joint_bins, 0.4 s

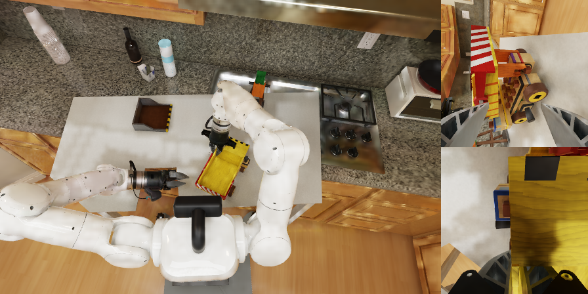R joints -124 86 114 -85 -108 40 -72, 364 -51 148, -24 12 -96, -47 -88 0, 5. L joints -78 -37 117 -130 35 -30 45, 262 77 125, 11 -93 -36, -6 35 -93, 59. Camera -117 -39 1085, 48 -3 -88, -3 -100 2

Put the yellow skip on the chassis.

127 126 127 127 127 130 130 0 128 128 128 128 128 128 128 175
